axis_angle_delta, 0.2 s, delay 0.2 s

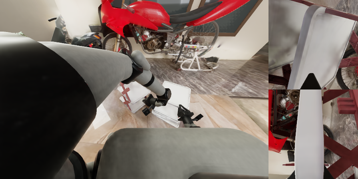R 392 -289 232, 100 1 0, 0 -1 -100, 14. L 447 -15 231, 54 61 -59, 25 55 80, 0. Base. Camera 63 59 751, 70 0 -71, 0 -100 0

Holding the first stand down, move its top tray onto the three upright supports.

right position: 0.2 0.2 -0.2; rotation: 0.50 -0.01 -0.87 0.4; gripper: 0.0
left position: 0.0 0.0 0.0; rotation: 0.95 -0.05 -0.32 0.1
base: 0.0 0.0 0.0
